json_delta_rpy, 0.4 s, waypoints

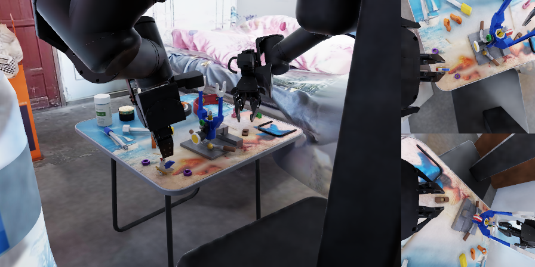R 357 -161 46, -42 56 -71, 84 55 -7, 33. L 309 192 66, -4 -20 -98, -95 32 -3, 24. Camera -349 657 461, 69 -61 -40, -66 -75 0

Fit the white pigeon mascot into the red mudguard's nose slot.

{"right": {"position": {"x": 0.7, "y": -8.3, "z": -3.1}, "rotation": {"roll": -0.1, "pitch": -4.3, "yaw": 3.3}, "grip": 0.32}, "left": {"position": {"x": -2.4, "y": 10.2, "z": -7.4}, "rotation": {"roll": 6.0, "pitch": -0.7, "yaw": -2.2}}}
